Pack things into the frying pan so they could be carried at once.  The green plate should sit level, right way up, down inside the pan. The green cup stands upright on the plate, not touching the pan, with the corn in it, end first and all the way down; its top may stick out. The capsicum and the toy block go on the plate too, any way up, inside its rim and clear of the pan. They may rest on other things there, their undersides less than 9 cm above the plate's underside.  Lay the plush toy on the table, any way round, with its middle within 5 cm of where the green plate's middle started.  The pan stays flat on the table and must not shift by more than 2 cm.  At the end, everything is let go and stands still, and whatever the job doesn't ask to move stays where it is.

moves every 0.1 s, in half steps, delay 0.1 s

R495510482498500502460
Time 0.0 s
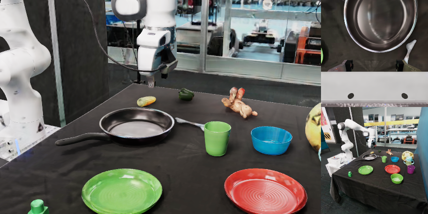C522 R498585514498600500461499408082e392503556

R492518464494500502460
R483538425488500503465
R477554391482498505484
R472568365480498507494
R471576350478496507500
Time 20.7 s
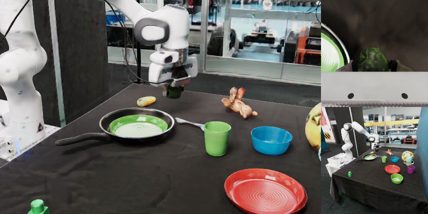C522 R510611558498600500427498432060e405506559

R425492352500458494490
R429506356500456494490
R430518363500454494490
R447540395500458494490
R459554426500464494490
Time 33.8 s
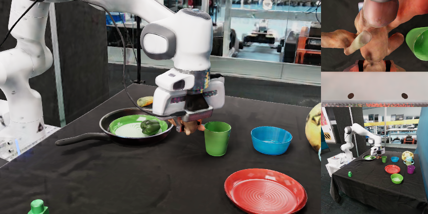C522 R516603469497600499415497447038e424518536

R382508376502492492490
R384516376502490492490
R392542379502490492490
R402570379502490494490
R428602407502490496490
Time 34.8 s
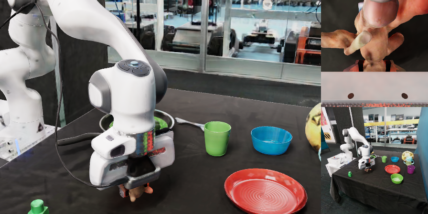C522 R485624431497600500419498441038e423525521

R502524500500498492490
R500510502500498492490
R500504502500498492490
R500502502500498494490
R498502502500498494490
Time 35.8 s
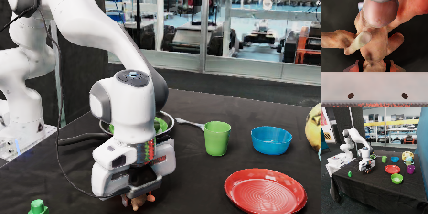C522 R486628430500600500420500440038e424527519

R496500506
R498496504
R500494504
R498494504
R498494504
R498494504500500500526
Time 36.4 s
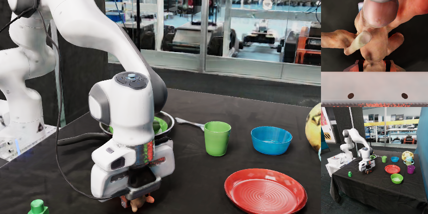C522 R486629431500600500420500440038e424527519

R498494504500500500526
R498494504500500500521
R498498502
hold
hold
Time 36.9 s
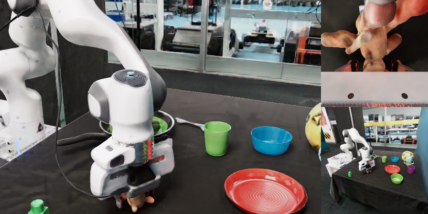C522 R485628431501600500420501440063e424526520

hold
R502478500
R502454500
R496408498500492500500
R488370497500484502500
R439372481500464504493
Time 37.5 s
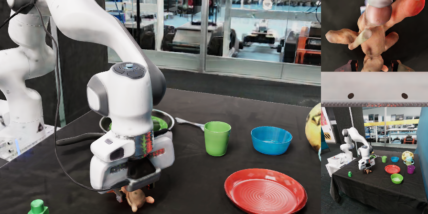C522 R486622431502600500421502439063e421524521

R390388463500450504493
R344436447500444506500
R321478442500444508500
R316510445500446510500
R322524450498448510500
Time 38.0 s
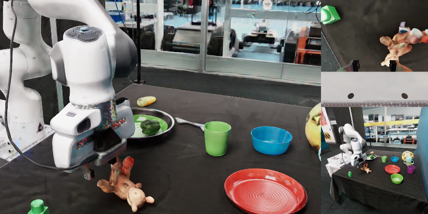C522 R465605424505600501445503417057e410517524

R344532453498450508500
R362534455496454506500
R409540470496466506500
R449544482496478506500
R482534489498488506500
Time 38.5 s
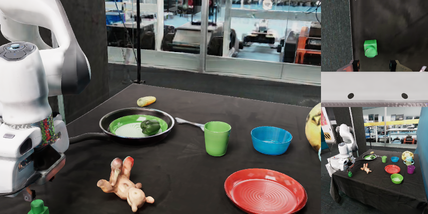C522 R437612416503600501471502404057e403515521

R498522492498494506500
R503514488498496504500
R503510484
R503510484
R503510486
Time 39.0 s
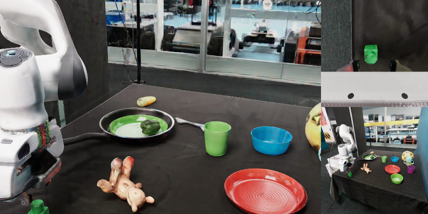C522 R436614417503600501474502403057e403516521

R503510486
R503508488
R503506488
R501500488
R498498492
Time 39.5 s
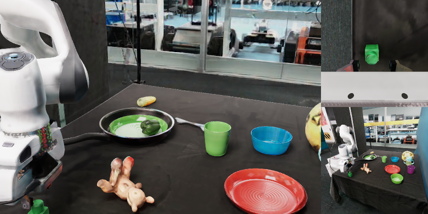C522 R436615416502600501475501403057e404516520

R496496496
R496496500
R496498502
R498498504
R498498504
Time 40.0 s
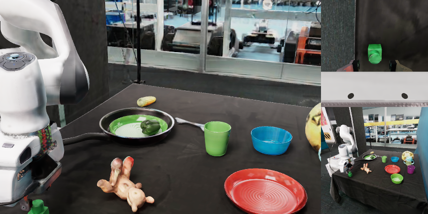C522 R436615414501600500475500403057e404517519

R500498504
R500500504
R500500504
hold
hold
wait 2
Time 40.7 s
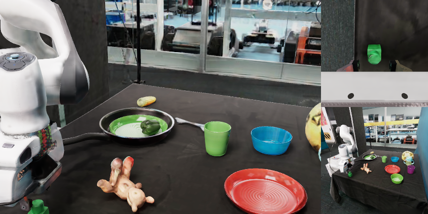C522 R436615415501600500475501403057e405517519

R500520502
R500542500
R500560500
R500574500
R502572498
R506564498
R508540498
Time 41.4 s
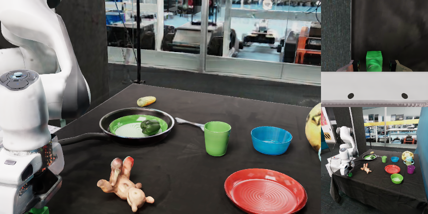C522 R435625415498600502475501403057e406519516

R508522500496502494500
R510510500496502494460
R510504500496502494460
R510504500496502494460
R508504502496502494472
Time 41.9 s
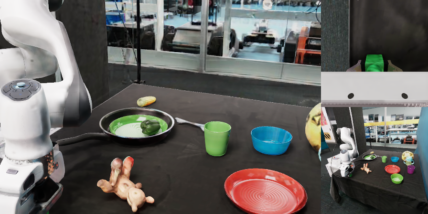C522 R435628415498600501475501403029e407521514

R508504502498502494472
R506504504500502494472
R504484506
R502464506
R500430506
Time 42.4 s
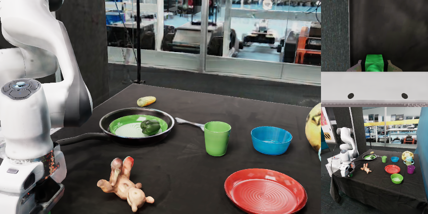C522 R436628414500600500474500403029e407521515

R498396506
R496390508
R494398508
R488430507
R486460505
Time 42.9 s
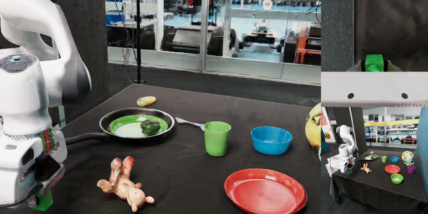C522 R438615414503600499474500403029e405517519

R484480503504500506490
R484488501504500506490
R484488501504500506490
R486486499502500506490
R488486497
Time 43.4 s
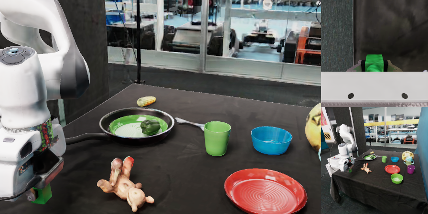C522 R437613415502600501474501403029e404516520

R494488498
R498492500
hold
hold
hold
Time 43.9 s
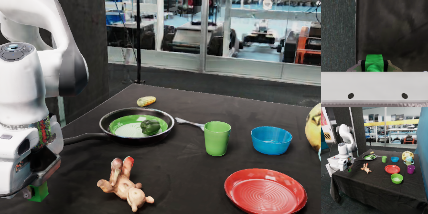C522 R436611415501600501474501403029e404516521

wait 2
R509502522500496500490
R518500543500492500490
R536500586500484500490
R550498622500480500490
R563494655498474498490
R566492673496472496490
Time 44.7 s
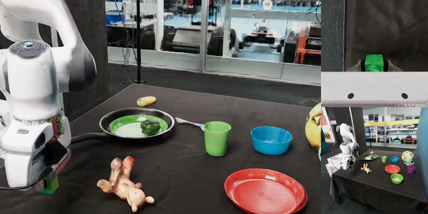C522 R441611425499600503481503402029e402513526

R566492681494472496490
R562494681494472496490
R560494679494472496490
R558496675494470494490
R558496671494470494490
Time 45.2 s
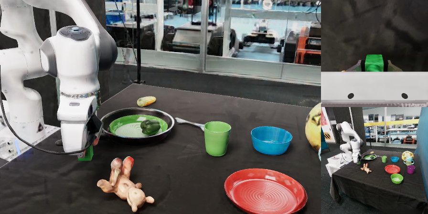C522 R455610457498600503500503400029e396505543

R558496669494472494490
R560494667494472496490
R560494667494472496490
R562496665494470494490
R562500665494470494490
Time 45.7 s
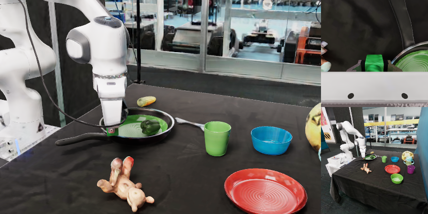C522 R467609489497600503519503402029e389503556

R557512653496472494490
R553520641498472492490
R536546594498480492490
R522568553500490492490
R511574521502498492490
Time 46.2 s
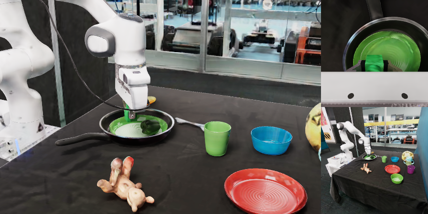C522 R476612515497600499537500407029e386503561

R510574504504500494490
R516568501504502494490
R518562499504502494490
R518546499504502494490
R516532499
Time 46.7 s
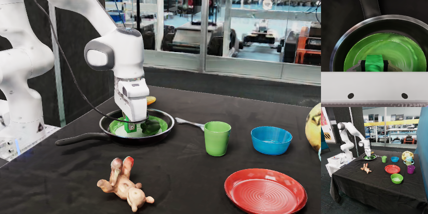C522 R476622517498600499538500407029e391503559

R516520501
R514512499
R514510499
R512512501
R510510500
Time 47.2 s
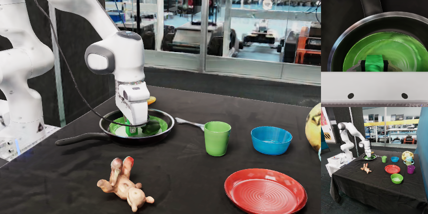C522 R477624516500600500537500407029e393503557

R506508502
R504504502
R504498500
R504496500
R502494498
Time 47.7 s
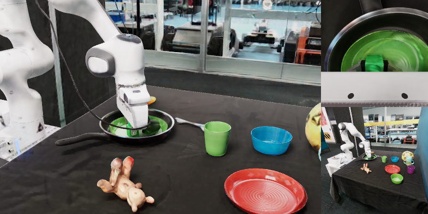C522 R477626517500600501536501407029e394503557

R502496498
hold
hold
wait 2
R498500502500500502514
R498500502500500502514
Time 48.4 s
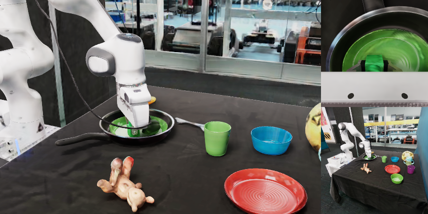C522 R478626517501600501537500407030e394503556

R498500500500500502510
hold
hold
hold
R500476500
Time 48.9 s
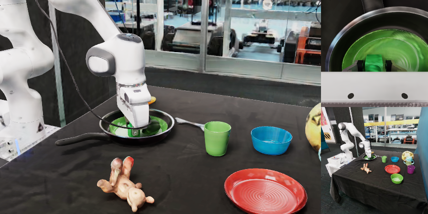C522 R478626517501600501537501407041e394503557

R500454500
R500408500
R496368500
R528358491494500496493
R563366485492500494493
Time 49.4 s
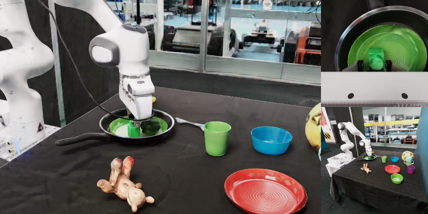C522 R480616516498600502537503407040e392503558

R605408475490500494500
R636450464490502498500
R660486455492504502500
R677512450492504504500
R687526447492504504500
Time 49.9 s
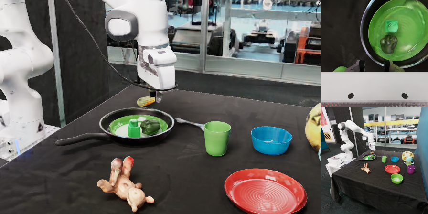C522 R499598511504600498539497408035e395504556

R691528445492504504500
R679530448492504504500
R664528452490504502500
R618534463492504502500
R575540476492506502500
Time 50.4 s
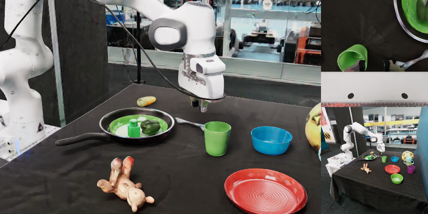C522 R530603503504600496539494408035e420513544

R537526484494506502500
R517510489494506502500
R508494492494504500500
R504488494492504500500
R502490494492504500500
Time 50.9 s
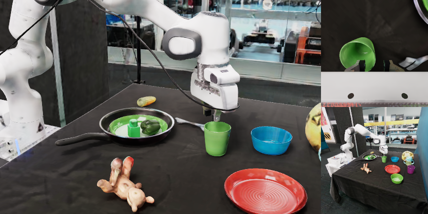C522 R537608501504600496539495408035e428519540

R500492496494504500500
R500494498496504500500
R500496500
hold
hold
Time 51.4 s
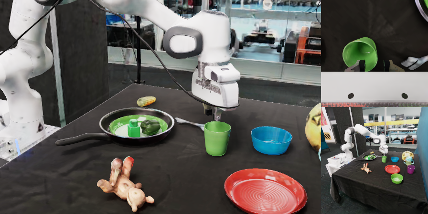C522 R537607501503600493537492408035e428519540

hold
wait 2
R496516498
R498534498
R498550500
R500562500
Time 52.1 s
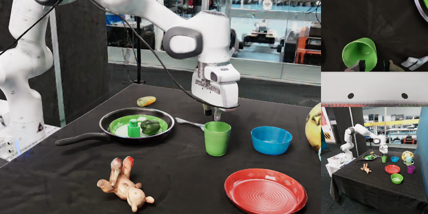C522 R537608501503600493537492407035e428519540

R504564498
R506560498
R506544496
R506528496
R504518496498500496465
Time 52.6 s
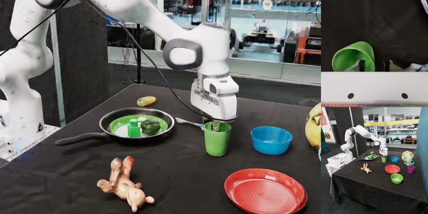C522 R536616501502600493537493407035e430521539

R504512496498500496465
R504512498498500496482
R502514500500500498495
R500516500500500498495
R500514500500500498495
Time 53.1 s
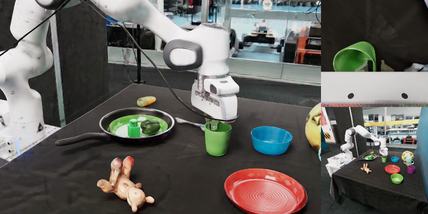C522 R537616501503600492537492408006e430521539

R500494500
R498474500
R498440500
R498404502
R496394502
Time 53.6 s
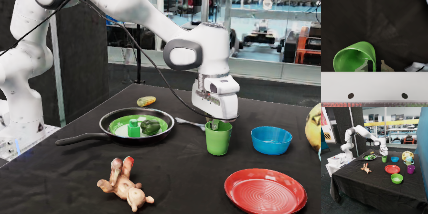C522 R538615500504600492537491407006e430521539

R492398504
R490428506
R492458508
R494478508506498502495
R494486506506498502495
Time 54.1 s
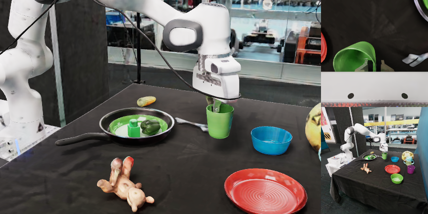C522 R538602500505599490536489407006e427518541

R494486506506498502495
R494486506506498502495
R496486506
R498486504
R498488504
